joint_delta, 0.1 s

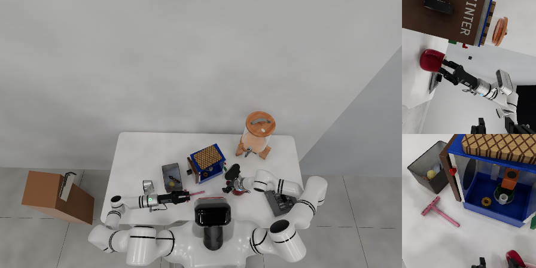R joints 39 76 -145 -108 54 49 28, 314 -109 108, 24 32 -92, 70 -71 -6, 39. L joints -7 -91 116 55 -145 -91 22, 227 103 250, 10 -100 1, 25 3 97, 37. Camera -93 44 1396, 50 -1 -87, -3 -100 0

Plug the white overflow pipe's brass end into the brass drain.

R536478510481477567557501 L500500500500500500500501
